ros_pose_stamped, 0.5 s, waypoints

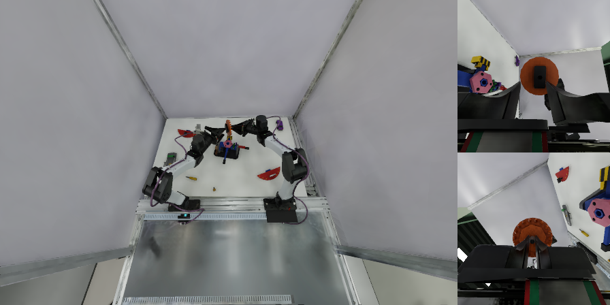R 425 -14 271, 46 87 -20, -43 2 -90, 12. L 393 52 267, 85 -53 -6, -3 -16 99, 57. Camera -146 2 970, 49 1 -87, -1 -100 -2
right_pose: {position: {x: 0.4254, y: -0.0136, z: 0.2709}, orientation: {x: -0.698, y: 0.335, z: -0.026, w: 0.633}}
right_gripper: {position: 0.0118}
left_pose: {position: {x: 0.3934, y: 0.0518, z: 0.2665}, orientation: {x: 0.660, y: 0.305, z: 0.379, w: 0.573}}
left_gripper: {position: 0.0572}

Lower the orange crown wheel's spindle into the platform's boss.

right_pose: {position: {x: 0.4252, y: -0.0121, z: 0.2708}, orientation: {x: -0.698, y: 0.334, z: -0.024, w: 0.633}}
right_gripper: {position: 0.0000}
left_pose: {position: {x: 0.4080, y: 0.0397, z: 0.2786}, orientation: {x: 0.653, y: 0.300, z: 0.386, w: 0.579}}
left_gripper: {position: 0.0582}
